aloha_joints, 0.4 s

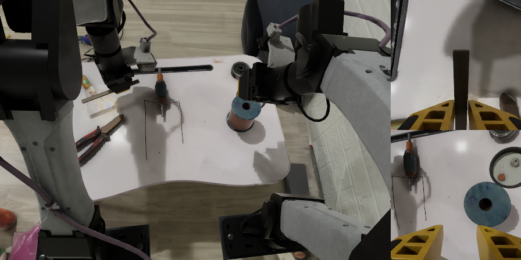R joints -10 70 45 -42 -20 -2, 271 -161 171, 42 29 -86, 1 -95 -31, 29. L joints -6 125 86 -54 1 63, 387 134 53, -5 0 -100, -93 -36 4, 10. Camera -28 9 646, 42 -8 -91, -10 -99 4
[-0.107, 2.179, 1.502, -0.940, 0.010, 1.092, 0.11, -0.169, 1.218, 0.777, -0.735, -0.350, -0.031, 0.30]

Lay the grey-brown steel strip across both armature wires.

[-0.107, 2.134, 1.524, -0.954, 0.008, 1.092, 0.00, -0.169, 1.218, 0.777, -0.735, -0.350, -0.031, 0.32]
